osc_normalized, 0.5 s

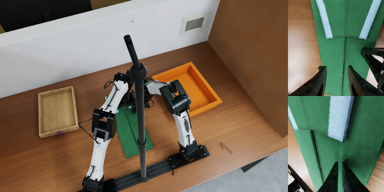R 363 -74 22, -2 58 -82, -2 -82 -58, 5. L 367 -13 102, 1 14 -99, 2 -99 -13, 34. Camera -263 95 1187, 51 -19 -84, -35 -94 0

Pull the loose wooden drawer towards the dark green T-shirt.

[0.004, -0.114, 0.378, 0.001, 0.001, -0.002, 0.91, 0.208, 0.400, -0.029, -0.012, 0.045, -0.029, 0.30]
